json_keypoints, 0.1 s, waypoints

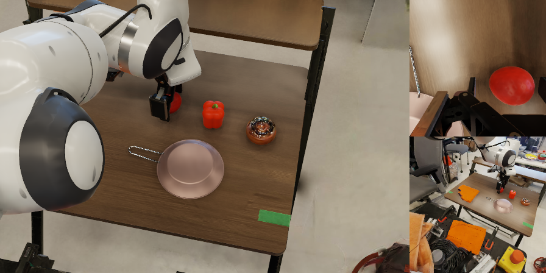R 736 7 16, -3 1 -100, 100 -9 -3, 76. Camera 98 -214 987, 51 12 -85, 22 -97 0
{"arm": {"points": [739.4, 6.4, 135.7, 688.3, 11.5, 17.1, 783.9, 2.7, 14.4]}}

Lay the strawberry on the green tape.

{"arm": {"points": [744.7, 7.6, 134.8, 718.1, 10.4, 15.0, 770.0, 5.1, 14.7]}}
